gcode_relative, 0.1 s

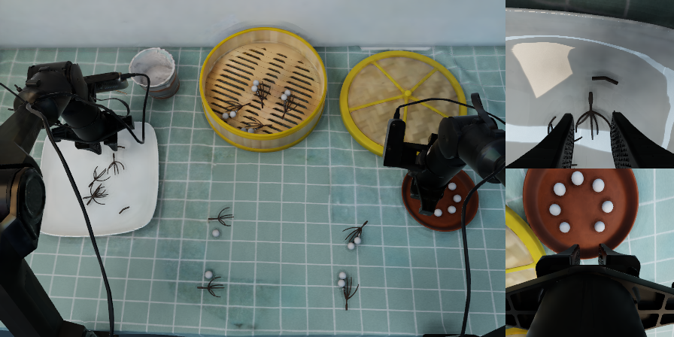R 291 -277 52, 1 0 -100, -97 25 -1, 23. L 376 312 59, 0 0 -100, 17 -98 0, 24. Camera -1 0 855, 38 3 -92, 1 -100 -3

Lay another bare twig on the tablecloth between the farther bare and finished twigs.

T1 G91 G1 X0.0 Y0.0 Z0.0 A0.0 B0.0 C0.0 S22.6
T2 G91 G1 X0.0 Y0.1 Z-7.8 A0.1 B-0.2 C0.1 S16.0
